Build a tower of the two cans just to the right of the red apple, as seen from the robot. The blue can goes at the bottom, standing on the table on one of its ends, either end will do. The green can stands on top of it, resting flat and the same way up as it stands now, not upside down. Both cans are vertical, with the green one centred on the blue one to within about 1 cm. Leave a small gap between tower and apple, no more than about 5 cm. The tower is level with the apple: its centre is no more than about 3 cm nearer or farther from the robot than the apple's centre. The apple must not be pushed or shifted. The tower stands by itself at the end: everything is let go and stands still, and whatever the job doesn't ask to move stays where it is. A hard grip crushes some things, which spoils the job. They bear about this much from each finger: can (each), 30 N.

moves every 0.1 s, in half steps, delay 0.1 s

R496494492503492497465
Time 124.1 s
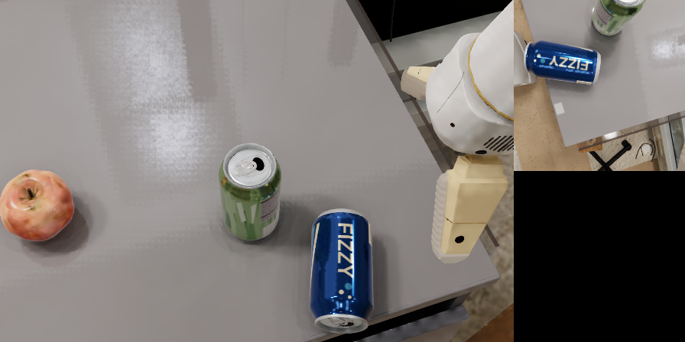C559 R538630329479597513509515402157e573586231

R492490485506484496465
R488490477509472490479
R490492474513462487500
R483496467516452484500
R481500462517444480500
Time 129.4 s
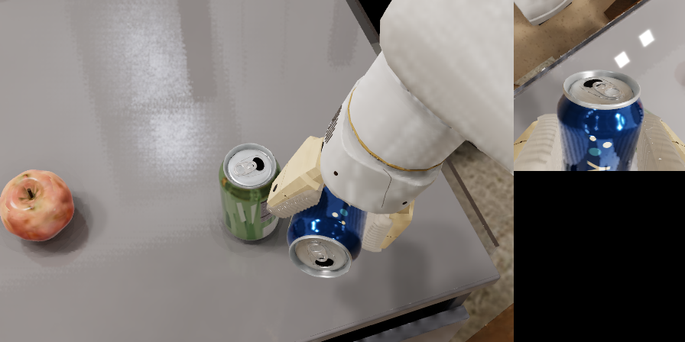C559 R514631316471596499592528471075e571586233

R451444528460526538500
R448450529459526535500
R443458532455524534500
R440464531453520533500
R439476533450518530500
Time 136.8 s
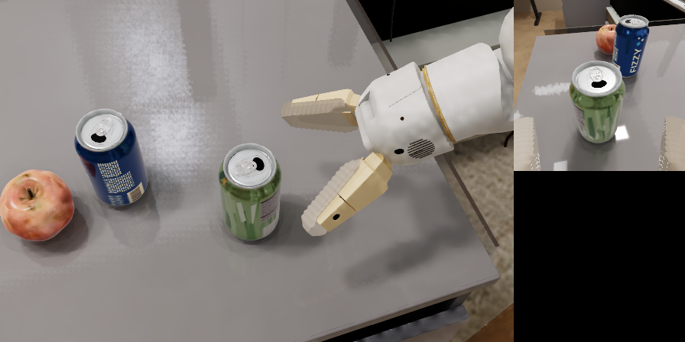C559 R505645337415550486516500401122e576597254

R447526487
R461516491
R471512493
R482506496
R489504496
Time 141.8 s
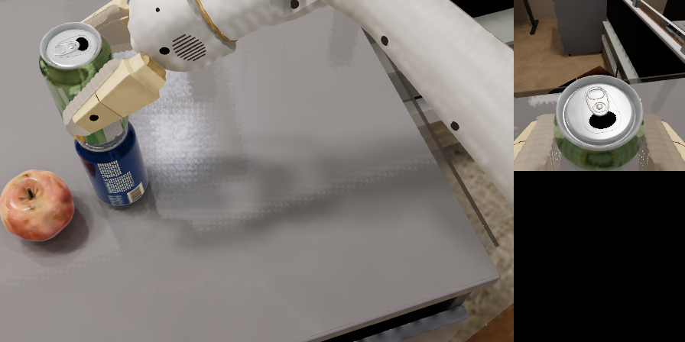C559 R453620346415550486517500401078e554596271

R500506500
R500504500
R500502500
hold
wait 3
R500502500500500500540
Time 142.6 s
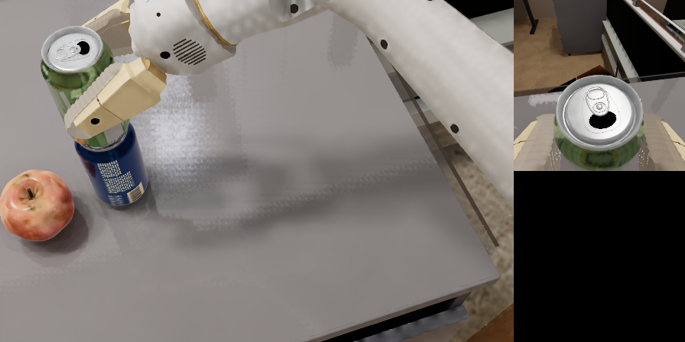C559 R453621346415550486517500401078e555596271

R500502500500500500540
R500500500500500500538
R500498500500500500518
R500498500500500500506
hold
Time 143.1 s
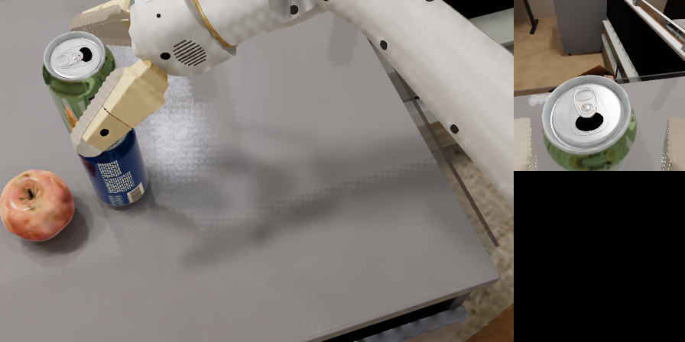C559 R453621346415550486517500401127e555596271

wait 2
R510494501
R518490502
R538480506
R553470511
R571458515
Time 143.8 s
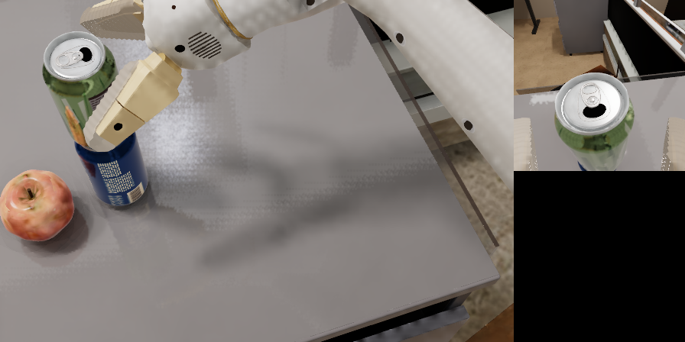C559 R457619346415550485517500402127e555596271

R579450515
R568452516
R553458513
R531470508
R521478507
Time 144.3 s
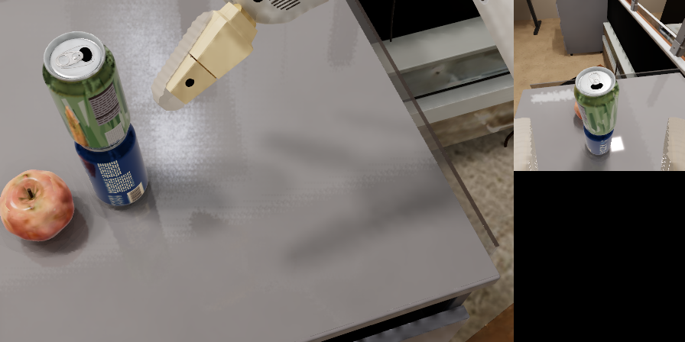C559 R474606349415550486517501401127e558597271

R510490503
hold
hold
hold
R490510497502500501495
R478518495502500501495
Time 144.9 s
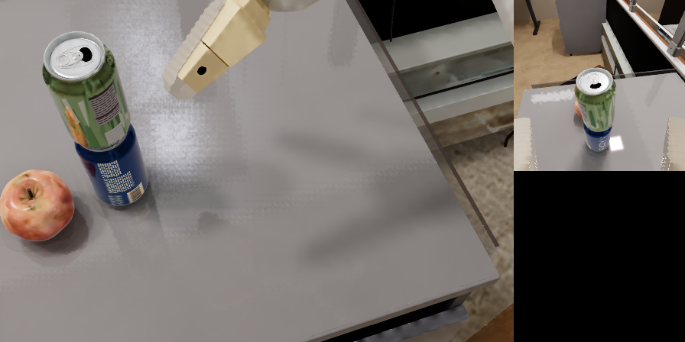C559 R476605350415550486517501401127e558598271

R460532487505500504500
R449540483511500506500
R444544480508500502500
R443540481506500502500
R448534485
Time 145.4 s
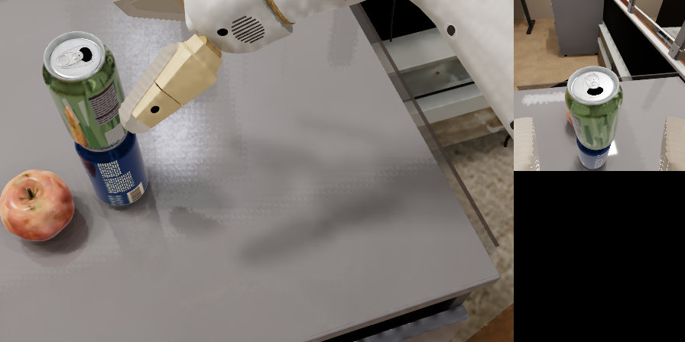C559 R464615347413548489515506401123e559596268

R454528485
R466518489
R475512492
R485504495
R489502496
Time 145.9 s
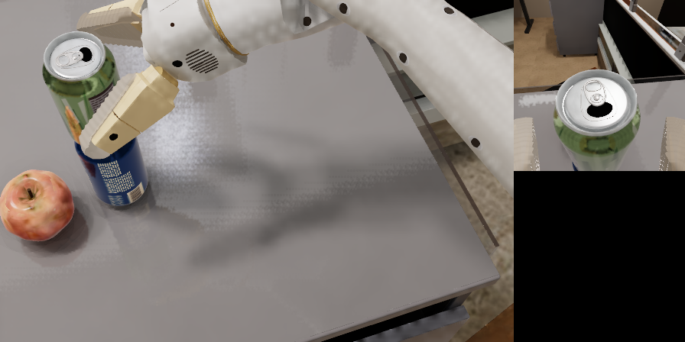C559 R455621345413548489516506401123e557596268

R495500496
R497498497
hold
hold
hold
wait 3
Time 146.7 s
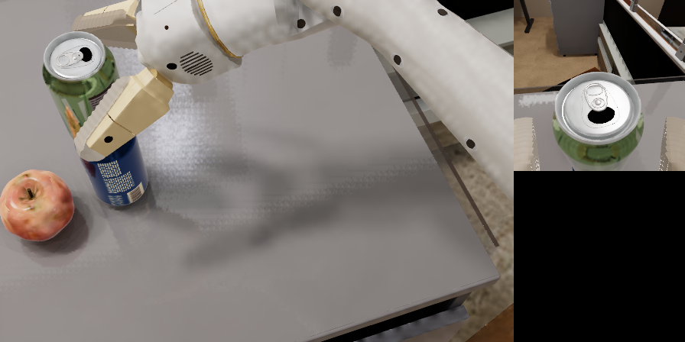C559 R454621345413548489516507402123e557595268

hold
hold
R500502500500500500460
R498502499500500500460
R498502499500500500464
R500500500500500500483
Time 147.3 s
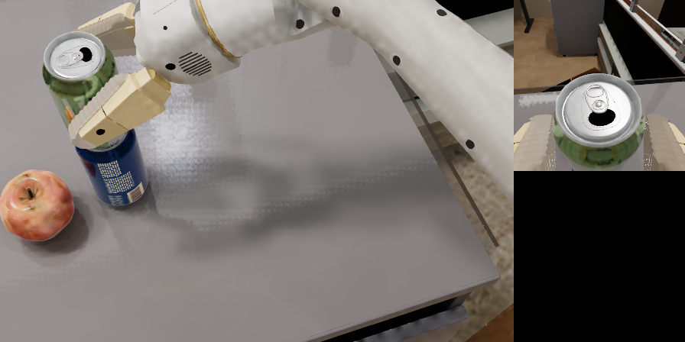C559 R454621345413548489516507402084e557595268

R500500500500500500493
R500500500500500500495
R500500500500500500495
R500498500496500499495
R500496500494500498505
R501498504495500496500
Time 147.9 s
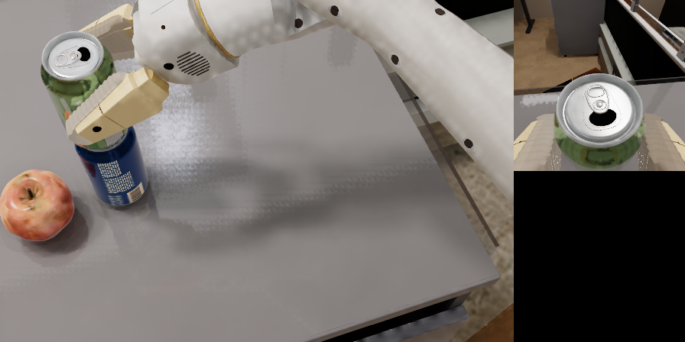C559 R454620345413548489516506402077e557595269

R501502504491500495500
R499506504493500496500
R501508504
R501506503
R501506503
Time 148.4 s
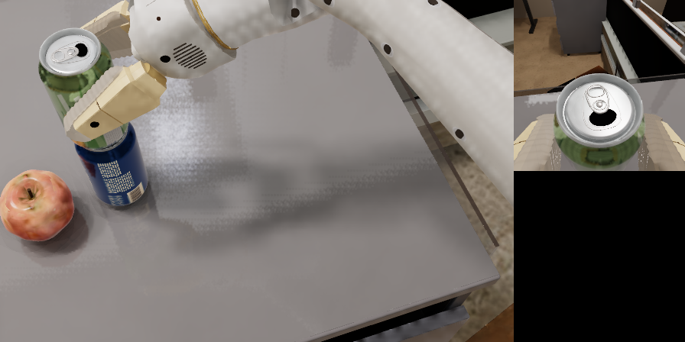C559 R453620345414550487517502401077e555596270

R501506503
R504504501
R502504501
R501504503
R501502503
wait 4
R500500500500500500540
R500500500500500500540
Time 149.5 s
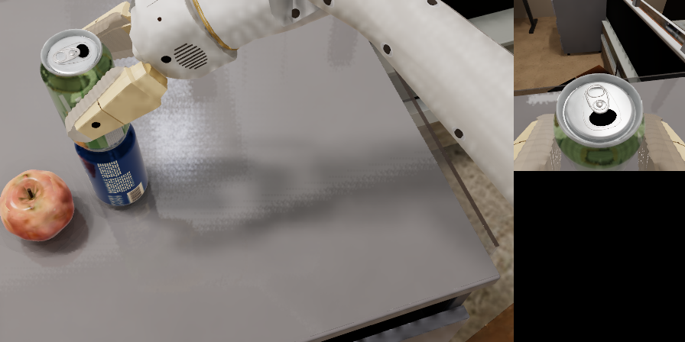C559 R454621345415550487516501401083e555596270

R500500500500500500538
R500500500500500500519
R500500500500500500507
hold
hold
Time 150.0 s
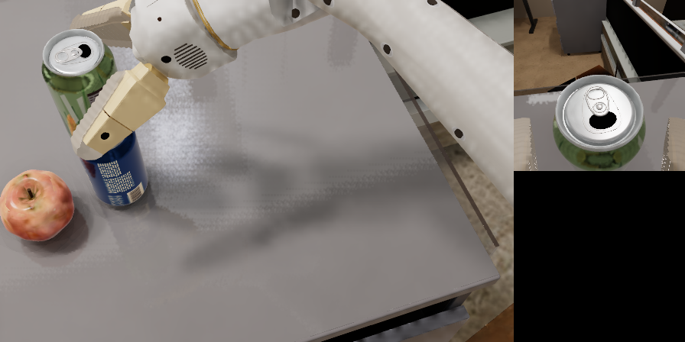C559 R454621345415550487516501401128e555596270

hold
R510496501
R518490502
R537478508
R550468508
R567456513
R579448515
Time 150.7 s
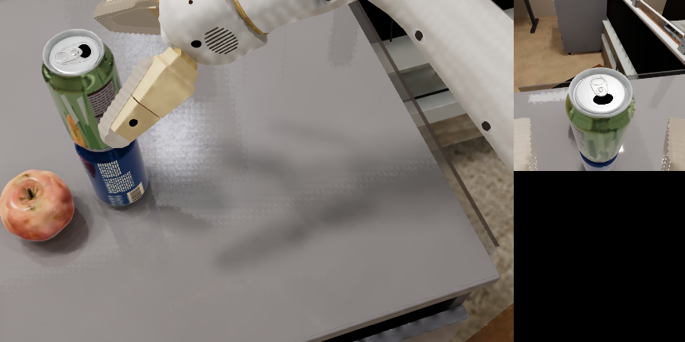C559 R462616346415551486517501401128e557596270

R569450514
R549458510
R530468505
R519476506
R508488502
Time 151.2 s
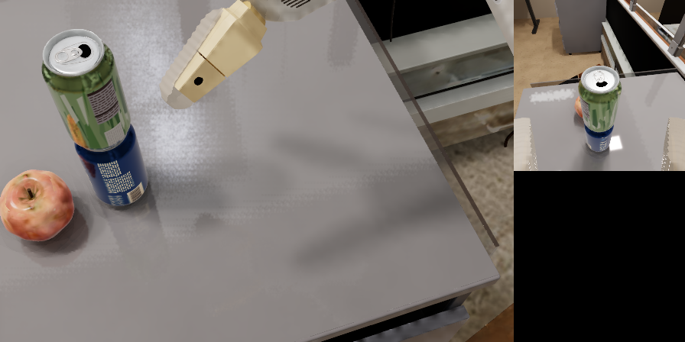C559 R475606348415550487517502401128e558597270

hold
hold
hold
hold
hold
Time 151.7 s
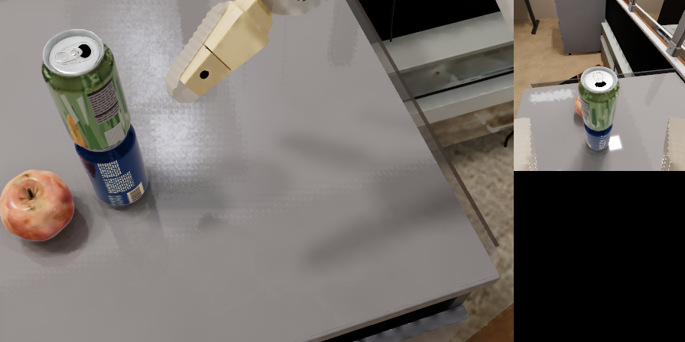C559 R476604349415550487516502401128e558597270

hold
hold
hold
hold
hold
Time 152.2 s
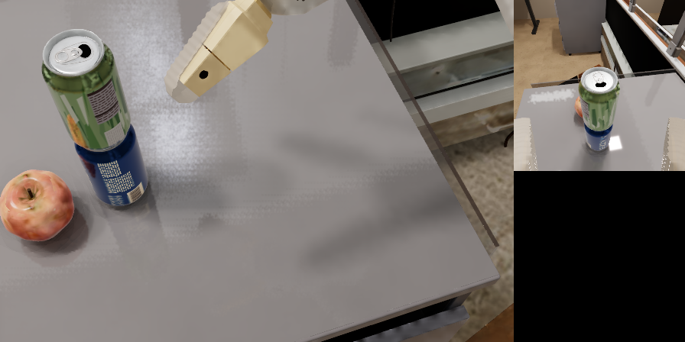C559 R476604349415550487516502401128e558597270

hold
hold
hold
hold
hold
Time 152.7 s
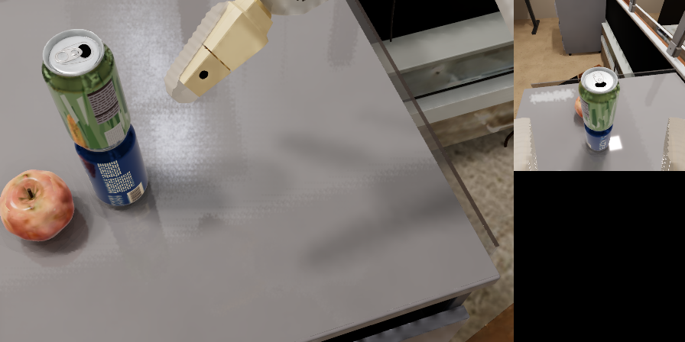C559 R476604349415550487516502401128e558597270

done
